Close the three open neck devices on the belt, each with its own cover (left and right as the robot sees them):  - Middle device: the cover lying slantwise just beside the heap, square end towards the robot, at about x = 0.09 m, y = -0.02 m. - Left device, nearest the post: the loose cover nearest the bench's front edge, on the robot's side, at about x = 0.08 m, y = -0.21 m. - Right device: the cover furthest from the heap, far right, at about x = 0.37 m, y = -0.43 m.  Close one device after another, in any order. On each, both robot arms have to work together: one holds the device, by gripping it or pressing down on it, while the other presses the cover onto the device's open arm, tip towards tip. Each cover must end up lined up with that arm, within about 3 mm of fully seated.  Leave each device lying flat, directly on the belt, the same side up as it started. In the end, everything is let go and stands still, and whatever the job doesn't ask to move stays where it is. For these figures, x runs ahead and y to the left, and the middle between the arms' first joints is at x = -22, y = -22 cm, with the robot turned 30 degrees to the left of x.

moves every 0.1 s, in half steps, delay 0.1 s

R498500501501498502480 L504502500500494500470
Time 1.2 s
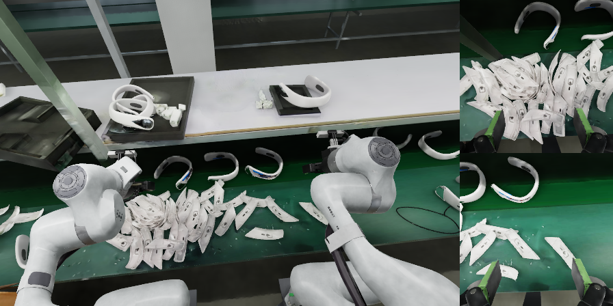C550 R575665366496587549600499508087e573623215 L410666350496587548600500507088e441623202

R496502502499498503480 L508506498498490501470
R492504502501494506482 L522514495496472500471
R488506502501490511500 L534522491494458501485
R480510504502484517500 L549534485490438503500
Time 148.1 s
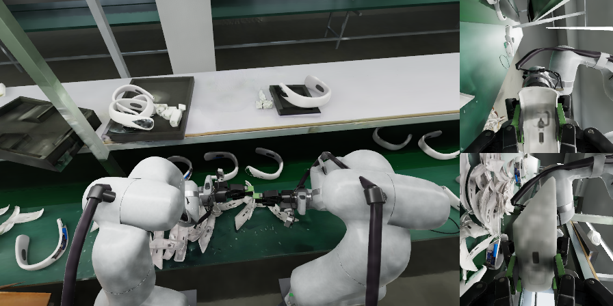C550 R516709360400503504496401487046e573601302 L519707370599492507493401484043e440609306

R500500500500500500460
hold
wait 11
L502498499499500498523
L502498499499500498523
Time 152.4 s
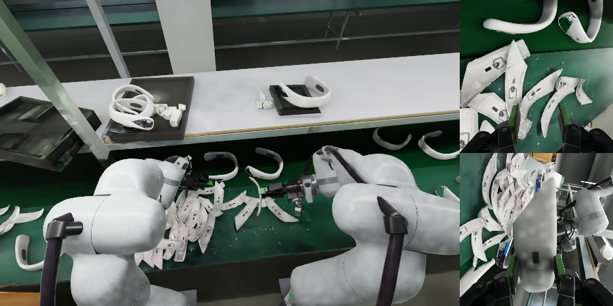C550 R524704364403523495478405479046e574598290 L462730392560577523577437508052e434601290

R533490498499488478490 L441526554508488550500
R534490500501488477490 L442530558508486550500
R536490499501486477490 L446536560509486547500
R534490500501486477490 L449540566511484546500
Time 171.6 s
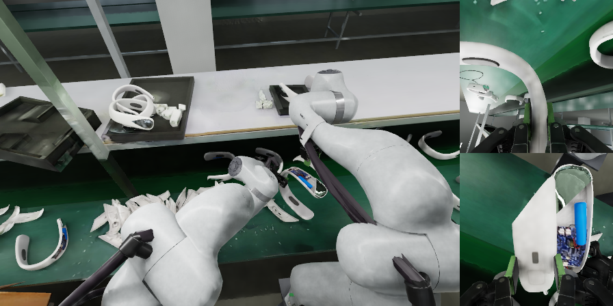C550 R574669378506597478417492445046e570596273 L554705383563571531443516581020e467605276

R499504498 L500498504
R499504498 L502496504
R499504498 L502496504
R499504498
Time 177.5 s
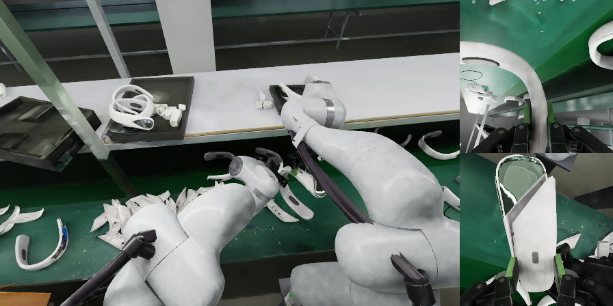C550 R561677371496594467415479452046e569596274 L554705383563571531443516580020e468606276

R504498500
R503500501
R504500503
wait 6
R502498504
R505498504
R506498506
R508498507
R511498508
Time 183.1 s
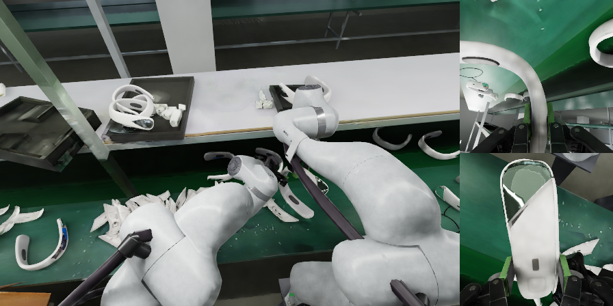C550 R564677370510596475415495447056e566596268 L554704383564571531443517580020e467605276

R495470516500498504500 L501508502
R492468518498498508500 L503502505
R492478518494496510500 L504498507
R489490517493494513500 L504494507
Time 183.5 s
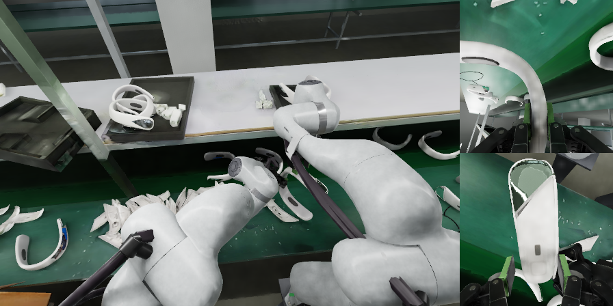C550 R563674372510597476415495447056e566596269 L554706382563572530443516581020e467605276

R489498513493494513500 L506492506
R489500506494496510500 L506492506
R491500500496498509500 L504494507
R490498498498498508500 L503496505
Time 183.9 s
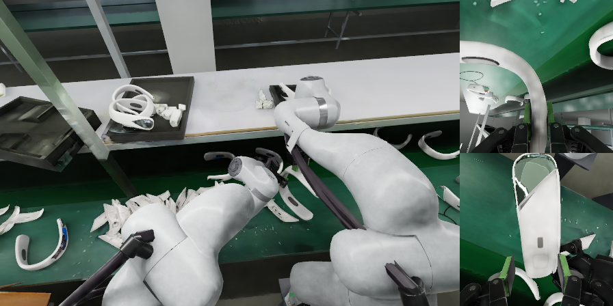C550 R563673374508596474416492446056e567596273 L554705383563571531443516581020e467605276

R491496496499498507500 L500500504
R491496496498498505500
R493496495
R495498496
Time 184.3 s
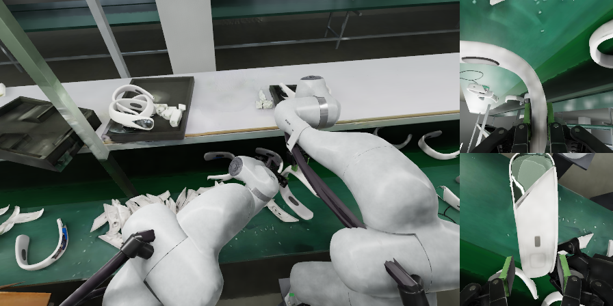C550 R563673374506596474417490446056e567596273 L554705383563571531443515581020e467605276

hold
hold
hold
hold
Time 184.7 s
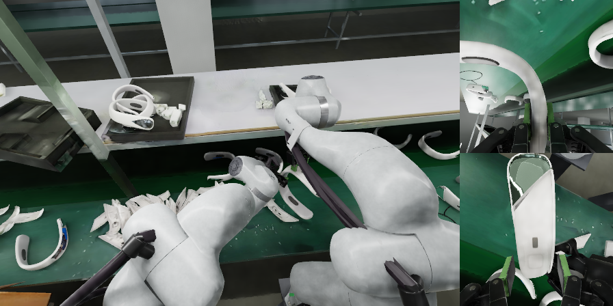C550 R562673374505596473417489445056e567596273 L554705383563571531443515581020e468605276

hold
R502504499499500503476
R503508501498500505476
R504514498498500505477
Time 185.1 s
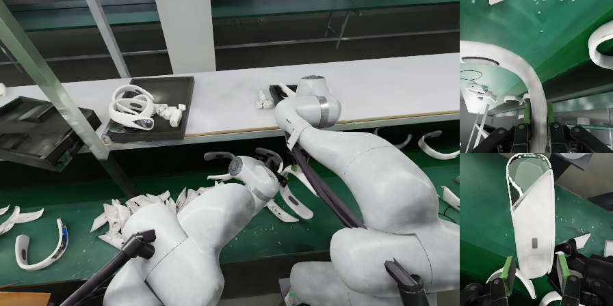C550 R562673374505596473417489445047e567596273 L554705383563571531443516580020e468605276

R503518496499500503492
R502524495
R501528493
R501528493
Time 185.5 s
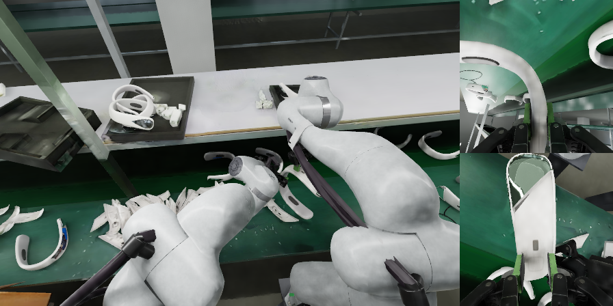C550 R563674373503596472417487446032e567596273 L554705383563571531443516580020e468605276

R503524494
R505518493503500501500
R510514488501502502500
R512512484 L502496499
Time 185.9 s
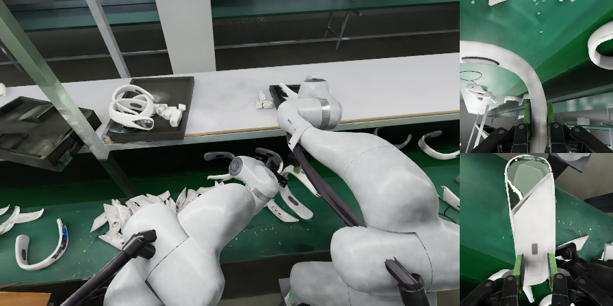C550 R563675373503596471417486446032e567596273 L554706383563572531443515580020e468606276

R514510479502504504500e490502476 L502496499
R514508475e488502473 L502496499
R515504474502502504500
R517504468501502502500
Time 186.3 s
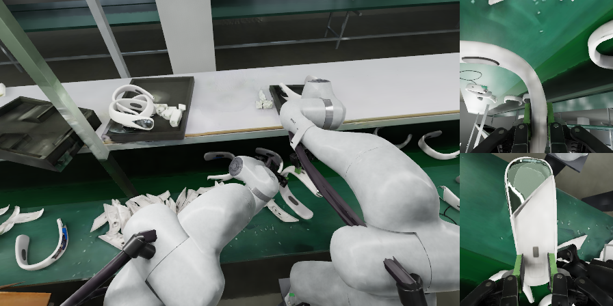C550 R564675372500596471417484447032e567596273 L554705384563571531443515580020e468606276

R515504465
R513504466498504501500
R513504466
R512506467
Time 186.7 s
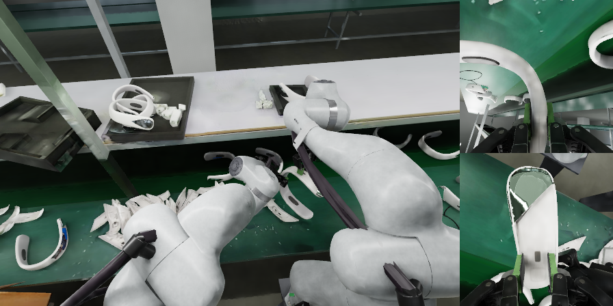C550 R566675370499595470417482448032e567596272 L554705384563571531443515580020e468606276

R511508469
R509514470
R508520468
R506526472
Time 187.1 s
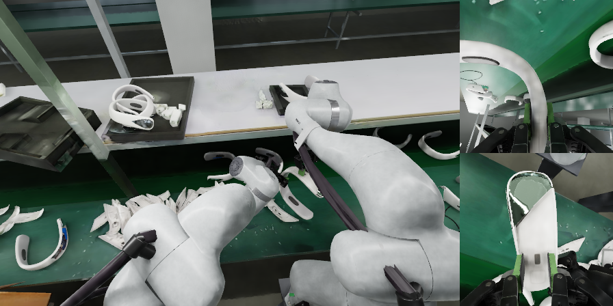C550 R567675369498595470416482448032e567596271 L555705383563571531443516581020e468606276

R504532473 L496498502
R503530476 L495496503
R504528478 L497494504
R504526478 L498492505
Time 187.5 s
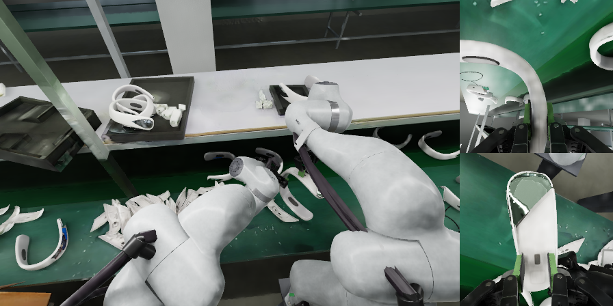C550 R566676368498595469416481448032e566596270 L554706383563572531443516581020e468606276

R505524479 L498492505
R505524479e485502476 L498492505
R505524479e485502476 L498492505
R504524478 L500492504
R506524477 L502492504
R506524477 L502492504
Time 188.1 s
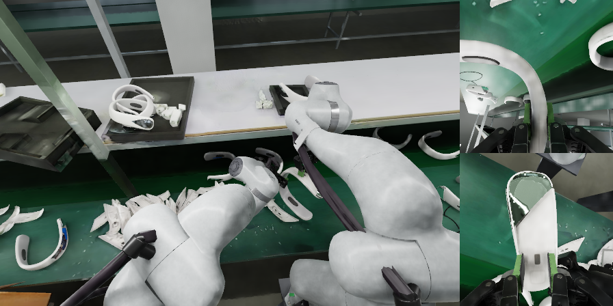C550 R566676369497595470416481448032e566596270 L554706383563572531443516580020e468606276

R506526477 L501492502
R506526477 L501494502
R506526477 L501494502
R506526477 L501494502
R506522477 L501494502
R507518478 L501496502
R506506481 L500496500
R506494486
R504476491
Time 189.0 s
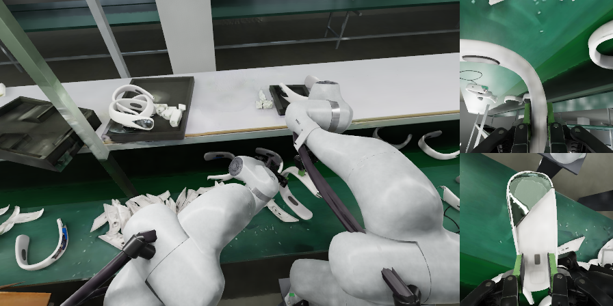C550 R566675369497596471416482448032e566596270 L554705384563571531443515580020e468605276

R506460494 L500502496
R507454496 L492510493500506504490
R506454503 L487520489500514509490
R506466508 L469534480501540520490
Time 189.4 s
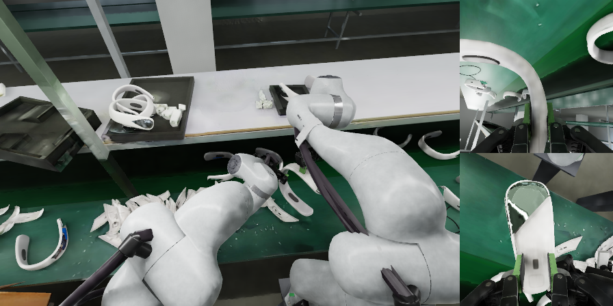C550 R567669369497595470416481448032e566596270 L554702386564570532442516580020e466605276

R505480509502500499500 L450544474502564529490
R505492509 L434554465503580535490
R504496507 L423558457504586537490
R504498507503500501500 L427562448504586537490
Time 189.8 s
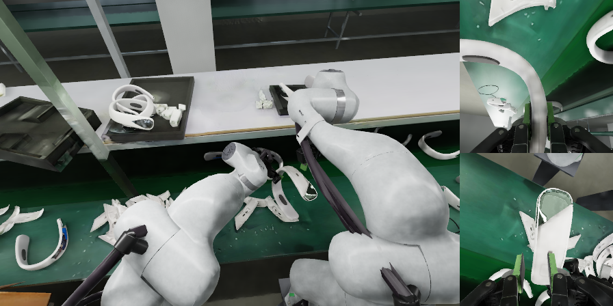C550 R567666369497596471416482448032e566596270 L545705385561578513469508595020e464605279

R504496507504502503500 L434568440504586537490
R503496505505502504500 L441572441505582536490
R504496507506502503500 L443576444506578537490
R504496507509502504500 L443582453506574537490
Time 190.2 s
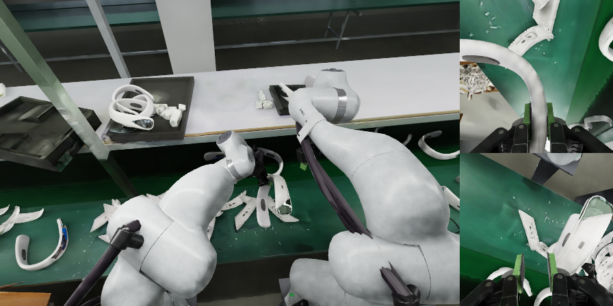C550 R566665370495596472417481448032e566596270 L535709379552585494507503600020e462604282

R503496505509502504500 L443586460507570539490e542524519
R503494505511502503500 L439588471509568543490e549528519
R503494505514502504500 L439588478509568543490
R503494505514502504500 L437586488509566543490
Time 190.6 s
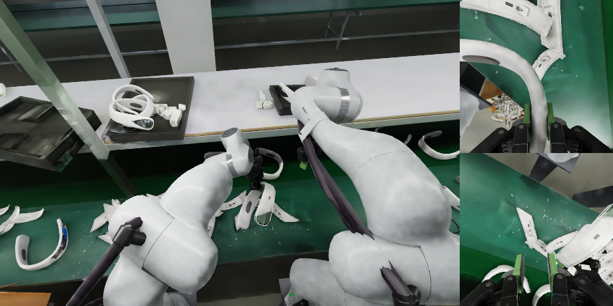C550 R566665370493596473417479448032e566596270 L528714375538591486534500594020e463605283

R505496504514502504500 L436584495510566544490
R504500503514502504500 L431582507513564545490
R504502503514502504500 L431578514515564544490
R503504501514502504500 L429574524516564543490
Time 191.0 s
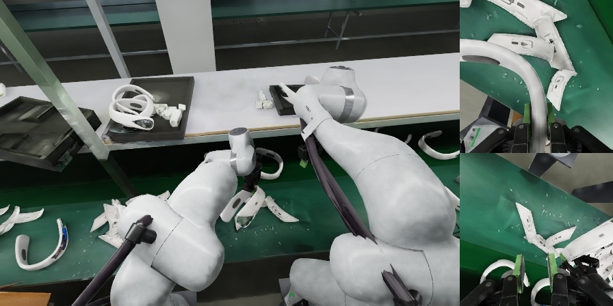C550 R566663371490597476418478447032e566596268 L519721376517598486563501578020e466607284

R504504500514502504500e484504466 L428570531518562542490
R504506498514502504500e483506464 L425566542520560542490
R505506497515502503500 L424562549523560540490
R504506498514502501500 L421560556525558539490e540524506
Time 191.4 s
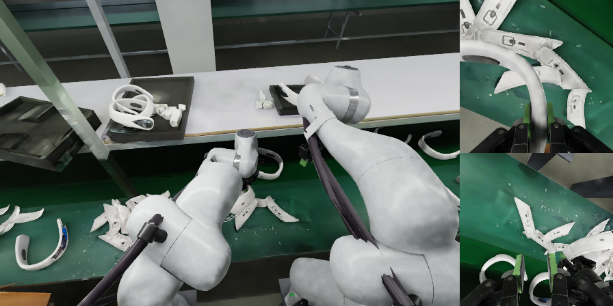C550 R566662372486597480419477446032e565597267 L510725382500600494581503558020e469609285

R501508497514502501500 L419558557527558538490
R501508497514502501500 L419558557525556534490
R501508497515504503500 L421556556524554532490
R503508496514504504500 L418556559526552532490
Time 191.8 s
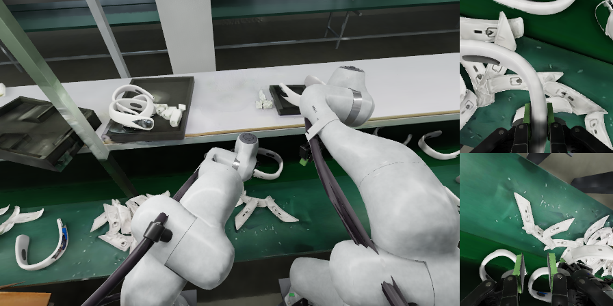C550 R565661372484597483419478445032e565597264 L500727393489599511592506538020e471610285

R504506495514504504500 L416554563528550531490
R505506497514502504500 L416552563527548529490
R505506497515502503500 L415552566527546529490
R504506498515504503500 L416550567526542527490
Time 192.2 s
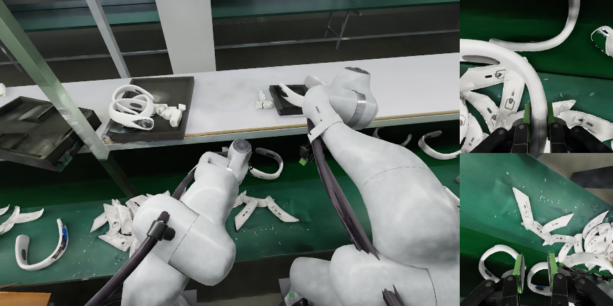C550 R565661372481597487420477445032e565597262 L490730404486595529598508520020e471611287

R503506496515504503500 L417550569525540525490
R503506496514504504500 L419550568524538524490
R504508495514504504500 L422552566523536522490
R505508497514504504500 L424554565522530520490
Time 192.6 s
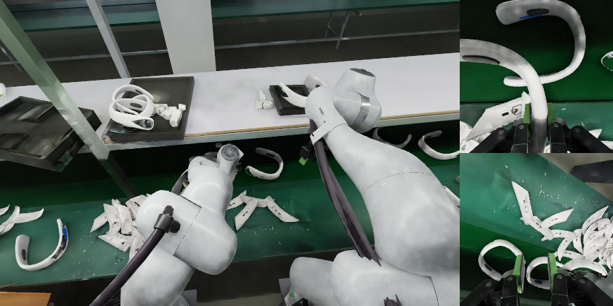C550 R564660373478597490420477444032e564598260 L480731415487589543599510508020e472613291

R504508498514502504500 L426556565520528521490
R504506498515502503500 L426560562519522519490
R503506496515504503500 L428562561516518517490
R503506496515504503500 L430566560513512516490
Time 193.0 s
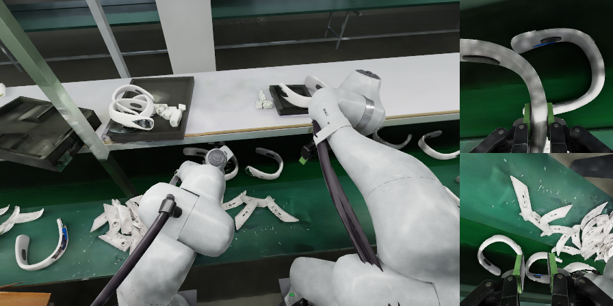C550 R564660373475597494421476443032e564598258 L469732426488582556599513502020e470616300

R503506496514504504500 L433566561512506514490
R503506496514504504500 L435568562509500513490
R503508496514504506500 L437572561508494514490
R501508497516504505500 L439576555506488511490
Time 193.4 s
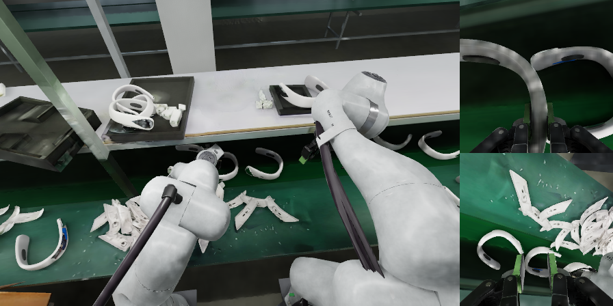C550 R564659373472596498421476443032e564599256 L457734436486577562599513505020e468621308

R503508496515504503500 L442578553505482509490
R503508496515504503500 L442580549504474507490
R500506496514502504500 L443580546503470505490
R501506497514502504500 L440580541501466506490
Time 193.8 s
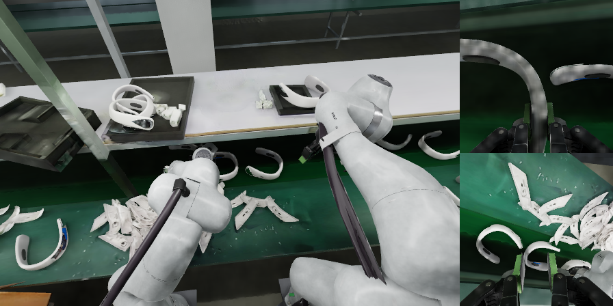C550 R564659374469595502422476442032e564599254 L447737444479575563598512518020e469627315

R501508497514504504500 L441578538498462505490
R501508497514504504500 L441576534497460506490
R501508497514504504500 L444574532497458506490
R500508496514504504500 L447572528497456506490
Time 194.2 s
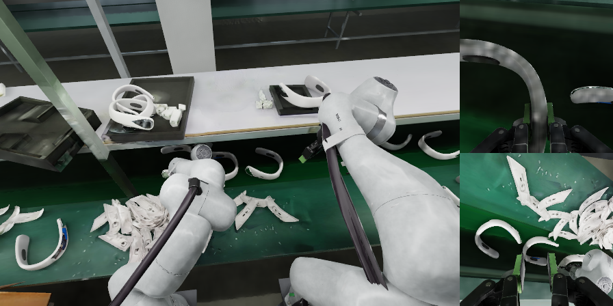C550 R564658374466594506423476441032e564600252 L437741450469575558592508538020e473636319

R501506497514504504500 L449572527497454506490
R500508496513504502500 L448570525497454506490
R500508496513504502500 L447570524497454506490
R498508496513504502500 L448570521497454506490
